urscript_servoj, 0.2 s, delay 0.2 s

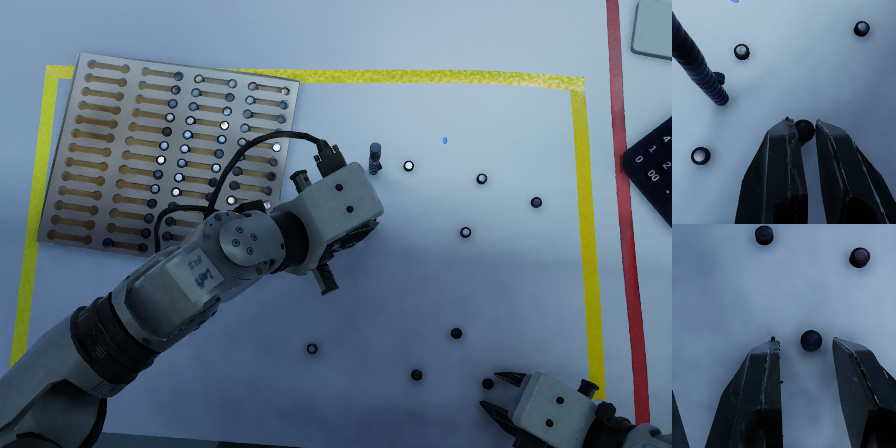R joints -21 -83 86 -16 35 -23 0, 123 -140 13, 31 66 -69, 90 -44 -2, 25. L joints -41 37 -41 -14 -34 54 -15, 283 -10 45, 33 -65 -69, -89 -46 2, 9. Camera 155 -1 689, 19 3 -98, 3 -100 -3
servoj([-0.3649, -1.4485, 1.5021, -0.2725, 0.6102, -0.4025, -0.0026]) # right
rq_move(176) # right
servoj([-0.7116, 0.6516, -0.7142, -0.2403, -0.5984, 0.9467, -0.2601]) # left
rq_move(226) # left

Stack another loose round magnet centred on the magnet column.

servoj([-0.3691, -1.4165, 1.4979, -0.2507, 0.6064, -0.3957, -0.0160]) # right
rq_move(174) # right
servoj([-0.7129, 0.6347, -0.7355, -0.2019, -0.5791, 0.9257, -0.2597]) # left
rq_move(255) # left
